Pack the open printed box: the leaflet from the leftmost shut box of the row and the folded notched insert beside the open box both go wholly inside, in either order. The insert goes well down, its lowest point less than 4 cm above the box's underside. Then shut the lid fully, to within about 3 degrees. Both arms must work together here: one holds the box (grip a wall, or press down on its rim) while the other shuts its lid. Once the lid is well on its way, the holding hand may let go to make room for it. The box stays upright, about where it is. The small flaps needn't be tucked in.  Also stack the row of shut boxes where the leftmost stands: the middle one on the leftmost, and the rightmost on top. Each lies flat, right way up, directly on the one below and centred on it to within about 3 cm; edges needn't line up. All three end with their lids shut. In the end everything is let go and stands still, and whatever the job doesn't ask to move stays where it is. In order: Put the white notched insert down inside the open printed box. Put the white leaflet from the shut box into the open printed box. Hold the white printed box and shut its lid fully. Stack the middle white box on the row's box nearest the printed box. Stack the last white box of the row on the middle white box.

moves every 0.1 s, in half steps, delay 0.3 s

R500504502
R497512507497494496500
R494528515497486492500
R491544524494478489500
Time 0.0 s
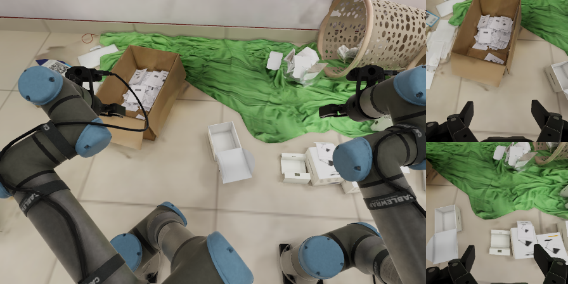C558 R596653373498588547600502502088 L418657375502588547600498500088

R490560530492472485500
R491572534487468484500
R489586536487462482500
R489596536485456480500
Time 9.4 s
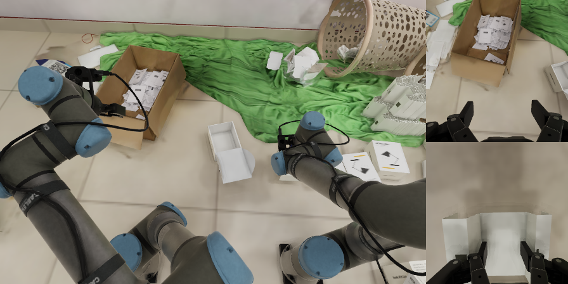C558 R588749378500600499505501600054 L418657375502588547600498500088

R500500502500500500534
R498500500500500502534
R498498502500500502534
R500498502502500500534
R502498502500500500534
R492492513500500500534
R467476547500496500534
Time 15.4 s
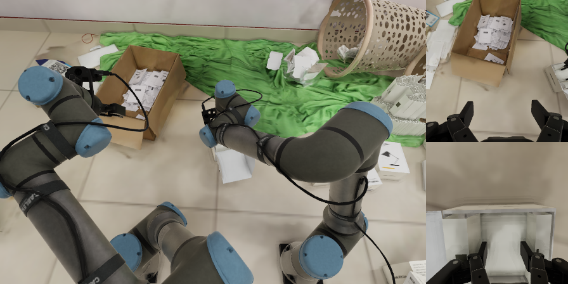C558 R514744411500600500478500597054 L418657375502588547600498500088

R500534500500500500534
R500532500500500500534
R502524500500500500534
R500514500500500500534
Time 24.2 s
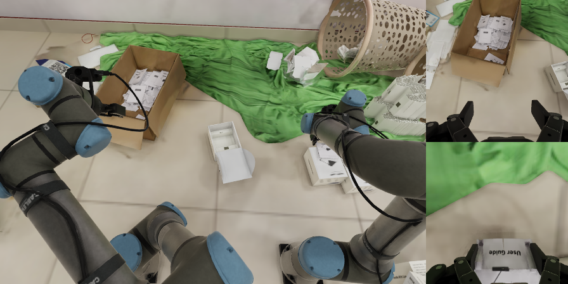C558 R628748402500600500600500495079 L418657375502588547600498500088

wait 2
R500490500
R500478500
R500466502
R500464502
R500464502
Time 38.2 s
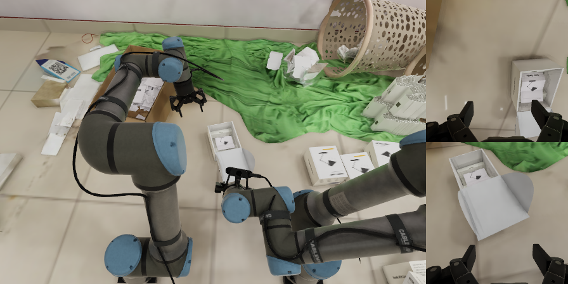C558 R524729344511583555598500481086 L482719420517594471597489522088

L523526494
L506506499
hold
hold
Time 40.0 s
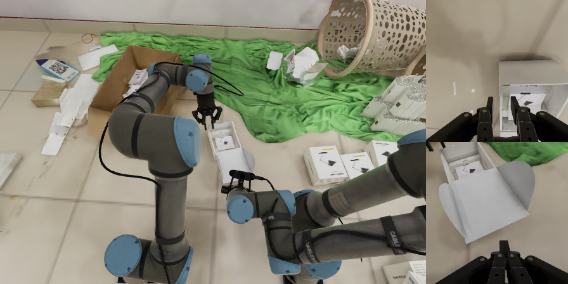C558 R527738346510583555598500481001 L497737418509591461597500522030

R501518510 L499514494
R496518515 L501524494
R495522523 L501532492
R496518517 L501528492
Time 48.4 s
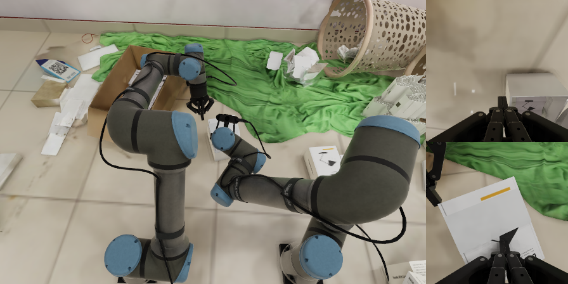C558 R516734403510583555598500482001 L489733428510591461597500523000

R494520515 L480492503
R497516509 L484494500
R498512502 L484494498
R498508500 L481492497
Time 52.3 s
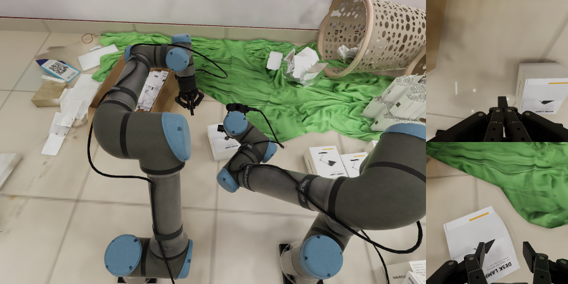C558 R531726406511588547599496484061 L478719425510592461597500523000

R549504487490496501500
R514502496
hold
hold
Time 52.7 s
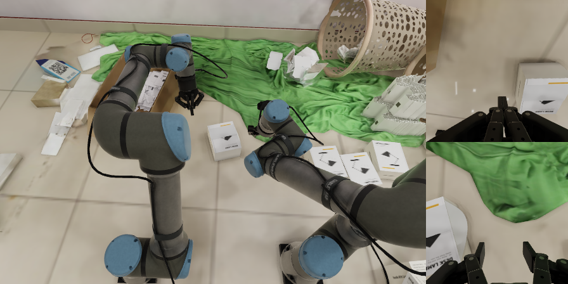C558 R556728402506594533599497490061 L478719425510592461597500523000

hold
R509502503
R532504511495500495500
R566508522489498492500
R602512531482496487500
R632514533476494485500
R658516529470492486500
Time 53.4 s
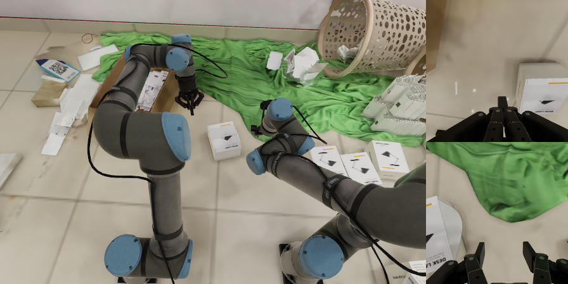C558 R561728403508595530599495491061 L478719425510592461597500523000

R679518520464492489500
R695518507461492494500
R703516492461492498500
R704516473460492506500
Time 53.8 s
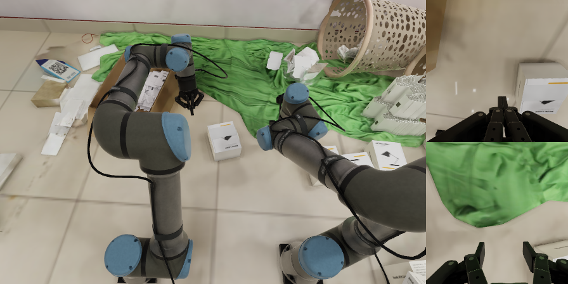C558 R581730408514597518599486495061 L478719425510592461597500523000

R696516458463492510500
R678512449466492515500
R657510444472494516500
R629508444478496517500
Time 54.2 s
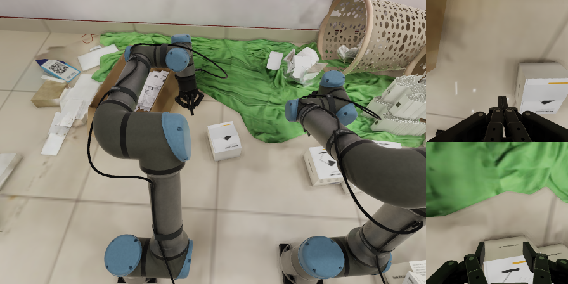C558 R622733406515599492599486506061 L478719425510592461597500523000

R596508453484498513500
R558506469491498509500
R524504486
R507502495
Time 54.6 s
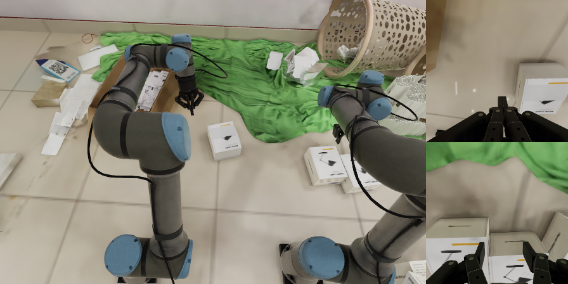C558 R647734397507597477599496511061 L478719425510592461597500523000

R500502500
hold
hold
L508502501
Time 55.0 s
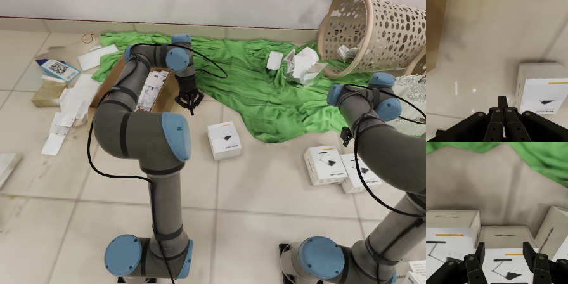C558 R654735393503596473599500512061 L478719425510592461597500523000

L535510507507500503500
L575520513513502504500
L621532514519504505500
L657538511523504503500
L694544501528502500500
L723544487532502497500
L746540465535504493500
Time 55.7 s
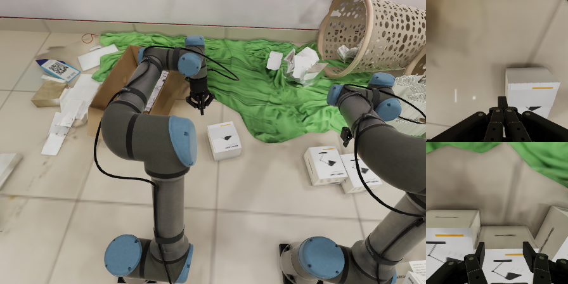C558 R654735393503596473599500512061 L493722428507595470598500522000

L762534442534504487500
L770528415534504481500
L772520386531504477500
L762514361526504474500
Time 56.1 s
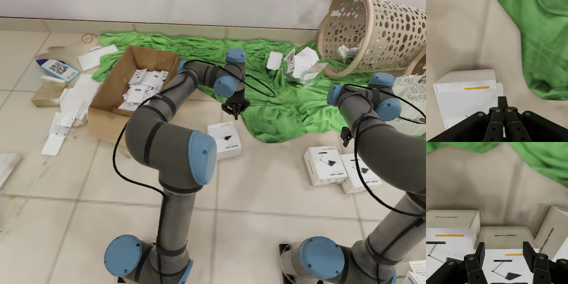C558 R654735393503596473599500512061 L528728426508599488598494520000

L745506342522504470500
L719500329516504469500
L690494324512506470500
L657494333508506473500
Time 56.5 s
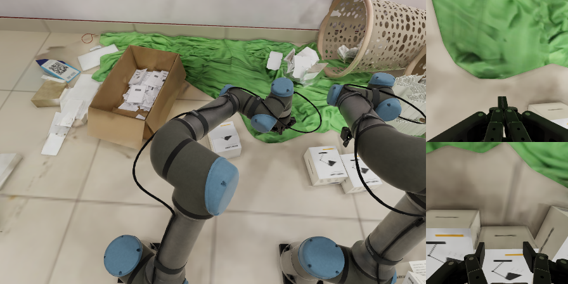C558 R654735393503596473599500512061 L583731405524596510596474514000

L622494354505506477500
L588496384503504481500
L551500426500502490500
L521504464
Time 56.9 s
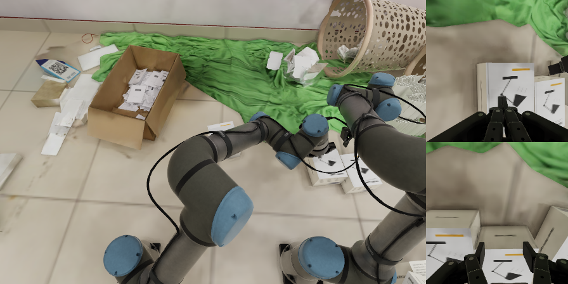C558 R654735393503596473599500512061 L616729375542589516589456508000

L504506489
L500504498
L500504498
L500504498
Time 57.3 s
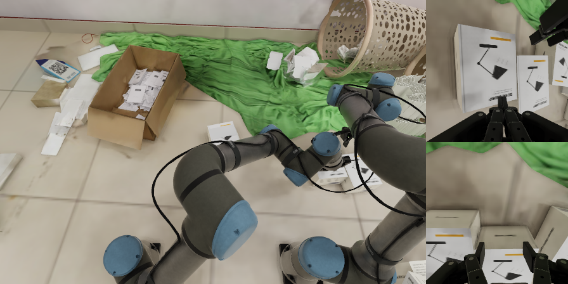C558 R654735393503596473599500512061 L625728363548586517586450506000

L499504496
L499504496
L500504498
L500504498
L500504498
L500504498
L500504498
L500504498
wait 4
L523502490502500500500
L578504468508502497500
L644508434513502492500
L681510402516500487500
L669514390514500488500
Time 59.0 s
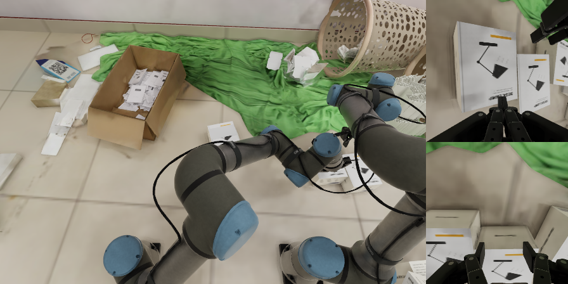C558 R654735393503596473599500512061 L628729361548586517587450506000

L619510415511500490500
L554504457505500495500
L515498490
L502496502
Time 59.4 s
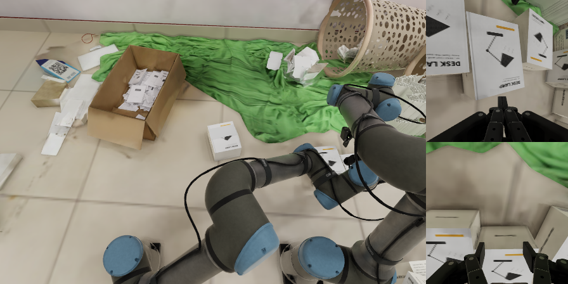C558 R654735393503596473599500512061 L656732345554581524583445501000

L502496502
L502496502
L500496502
L500496502
L500496502
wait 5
R500512498 L500508502
R499524496 L501520504
R499532494 L499530506
R499528492 L497536507
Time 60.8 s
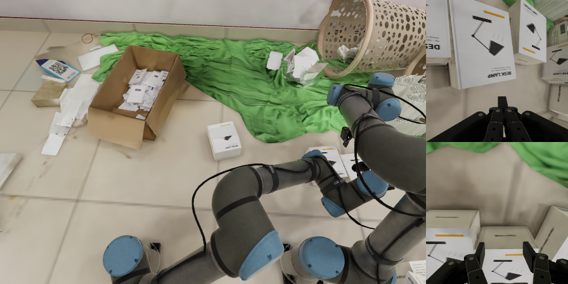C558 R654735393503596473599500512061 L661732341555580525582443500000

R499526494 L497532505
R499524494 L498530502
R499516496 L498524502
R501514494 L498522502
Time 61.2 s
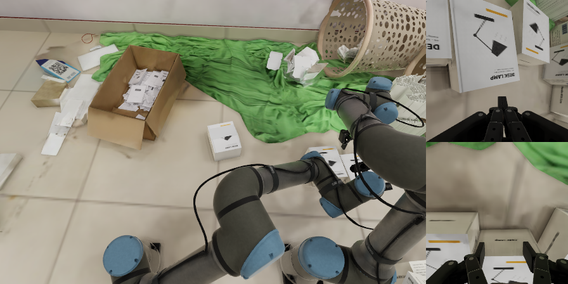C558 R654740393503596473599500511061 L661736342555579526582443500000

R501514494 L497522505
R501518494 L497524505
R499514494 L497524505
R501514494 L498522502
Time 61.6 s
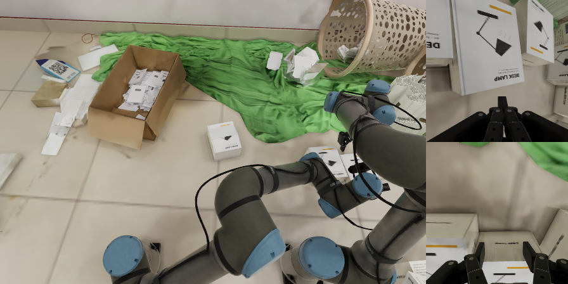C558 R654743392503596473599500511061 L661739343555579526582443500000

R501512494 L498520502
R501512496 L498518502
R499508496 L498514502
R499506494 L499512504
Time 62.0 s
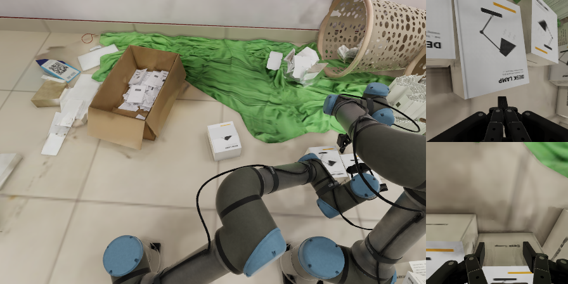C558 R654745391503596473599500511061 L661741343555579526582443500000

R501504492 L497512507
R501504492 L497512507
R501502494 L499510506
R501502494 L499510504
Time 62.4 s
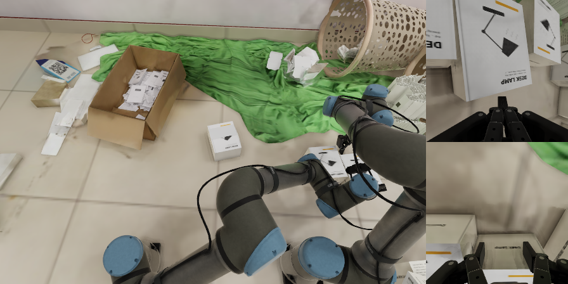C558 R654747391503596473599500511061 L661742344555579526582443500000

R501500496 L499508504
R501498494 L499506504
R501498494 L499506506
R501498494 L499504506
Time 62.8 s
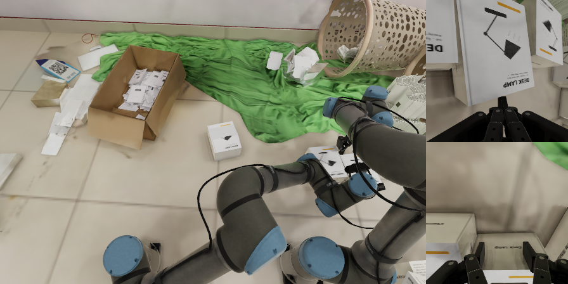C558 R654748390503596473599500511061 L661743345555579525582443500000

R501498494 L499504506
R501498494 L499504504
R501498496 L499504504
R501498496 L499504504
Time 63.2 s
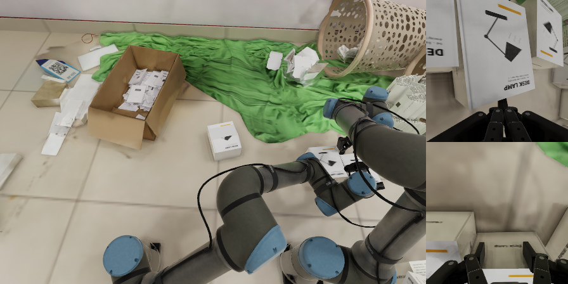C558 R655748389503596473599500511061 L660744346555579525582443500000

R501498494 L499504504
R501498494 L499504504
R501498492 L499502506
R501498494 L499502506
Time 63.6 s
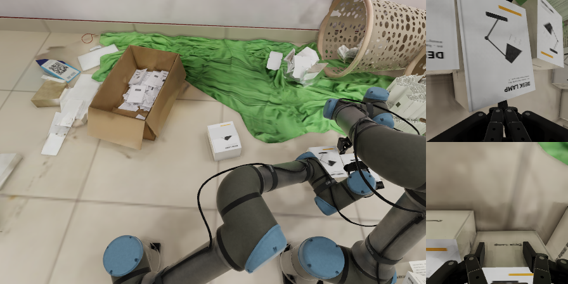C558 R655748388503596473599500511061 L660744347555580525582443500000

R501498494 L499500506
R501500494 L499500506
R499500494 L499500506
R499500494 L497500507
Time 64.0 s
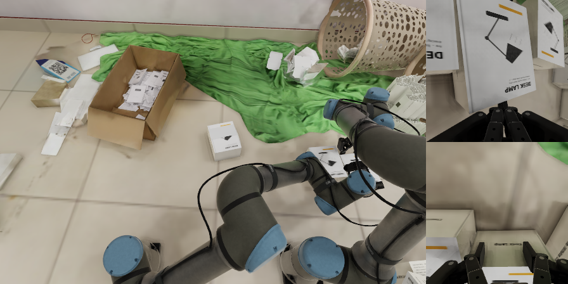C558 R655747388503596474599500512061 L660744347555580525582443500000

R499500494 L497500507
R499500494 L497500507
R499500494 L497500507
R499500494 L497500507
R499500494 L497500507
R499500494 L497500507
R499500494 L497500507
R499500494 L497500507
R499496494 L497498507
R499494496 L497494505
R499482496 L497482505
R499472496 L497470507
R499464496 L499464506
R499464496 L499462506
R499466496 L499460506
R499466496 L499460506
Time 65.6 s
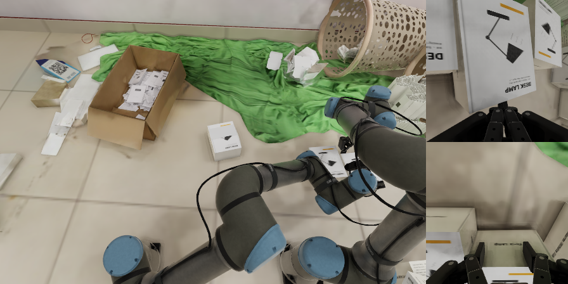C558 R655744388503596473599500511061 L660741346555580524582443500000

R499466496 L499460506
R501468496 L499464506
R499468496 L499464506
R499468496 L499462506
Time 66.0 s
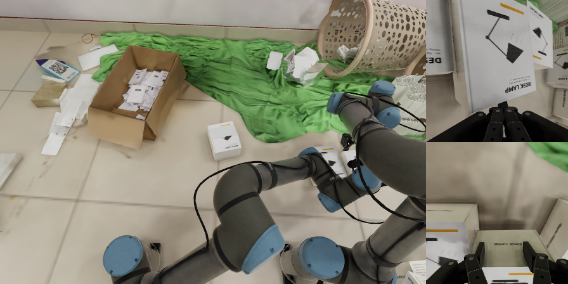C558 R655738388503596473599500511061 L660736346555580524583444500000

R499466496 L499460506
R499466496 L499460506
R499466496 L499460506
R501464496 L497460507
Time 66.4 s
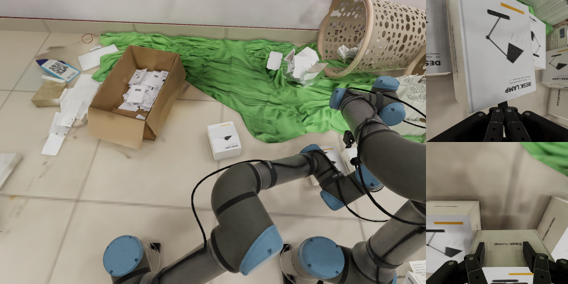C558 R655733388503596473599500511061 L660731346555580524583444500000

R501464496 L497460507
R499468496 L499464506
R499482496 L499476506
R499492496 L499488506
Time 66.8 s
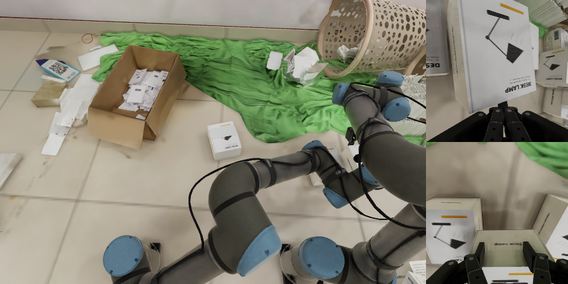C558 R655727388503596473599500511061 L660724346555580524582443500000

R499498496 L497494507
R501498496 L497494507
R501498496 L497494507
R499498496 L499496506
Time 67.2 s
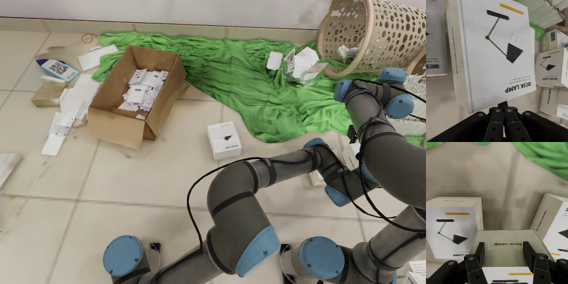C558 R655724388503596473599500511061 L660721347555580525582443500000

R499498496 L499496506
R499498496 L499496506
R499498496 L497496505
R499498496 L497496505
R499498496 L497496505
R499498496 L499498506
R499498496 L499498506
R490496498 L487496508
R478494501 L475494512
R468492505 L466492513
R468494505 L466488515
R468494503 L466490513
R470494502 L468490513
R470496502 L468494513
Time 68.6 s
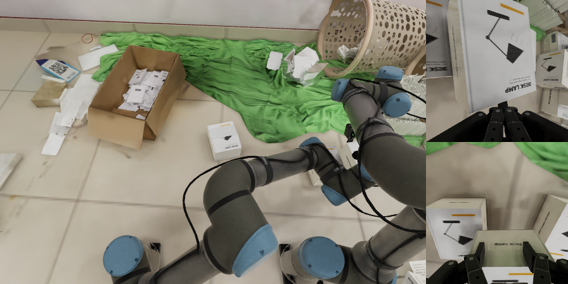C558 R652723389503596473599500511061 L657720347555580525582443500000

R470498504 L468496513
R470500504498502498500 L466496513
R470498502 L466496513
R468498503 L466496513
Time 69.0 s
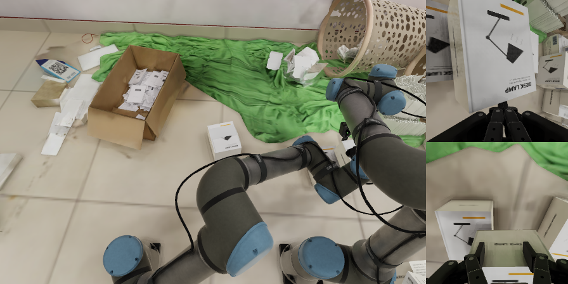C558 R646722391503596473599500511061 L651719349555580525582443500000

R470498502 L468496513
R470500502 L468496513
R470500502 L468496513
R468500505 L466498513
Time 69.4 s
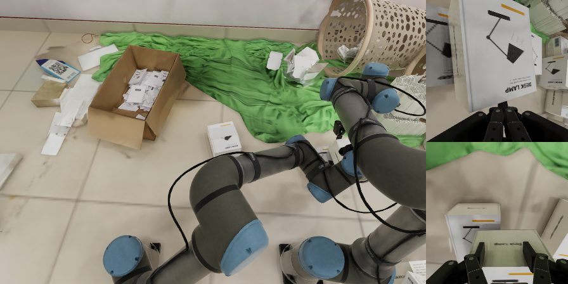C558 R640722392503596473599500510061 L645719351555580525582443500000

R470500504500502500500 L466496513
R470500502 L466496513
R472498502 L470496513
R470500502 L470500513
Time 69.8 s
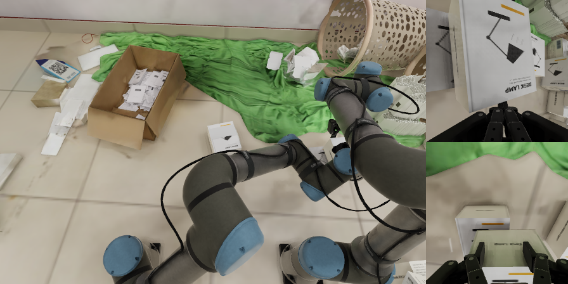C558 R635722394503596473599500510061 L640719352555580525582443500000

R470504502 L468502513
R468508503 L466504513
R470508504 L466504513
R470508504 L466504513
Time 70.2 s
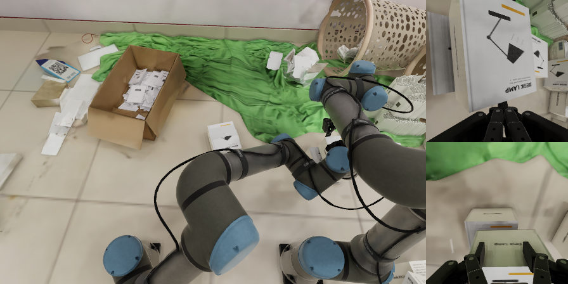C558 R630722395503596473600500509061 L634720354555580525582443500000

R470508502498502500500 L468504513
R482512499 L479506509
R493514497 L491508507
R499516494 L497508505
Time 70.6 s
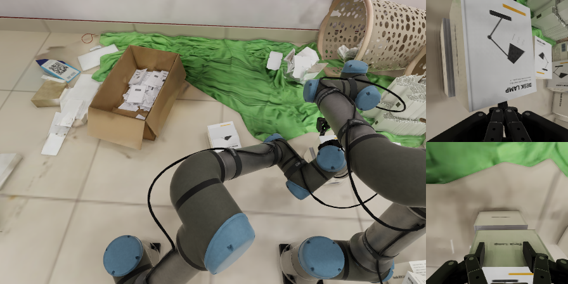C558 R625723396503596474600500509061 L629721355555580525582443500000

R499514494 L497512505
R499512494 L497512505
R499510494 L499510504
R499506494 L497506505
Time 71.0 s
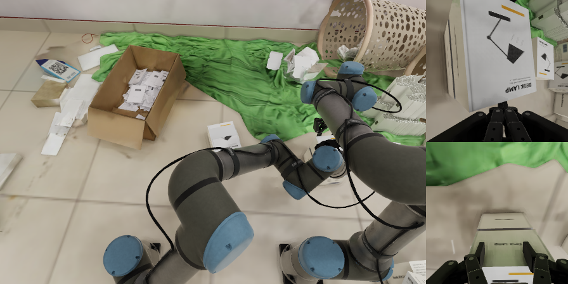C558 R623725397503596474600500509061 L627722356555580525582443500000

R499504494 L497504505
R498504502 L497502496
R498504510 L498500488
R497498519 L499498480
